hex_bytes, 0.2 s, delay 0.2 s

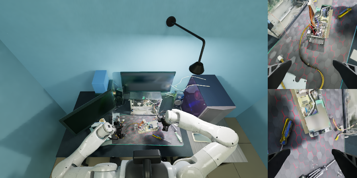R 260 1033 449, -12 98 15, 12 -14 98, 82. L -98 1040 411, 51 80 32, 43 9 -90, 82. Camera 1165, -1 76 65, 100 1 0

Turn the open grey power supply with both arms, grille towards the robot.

86582D84F8387AE7850008497FC87B7BA7A482D000
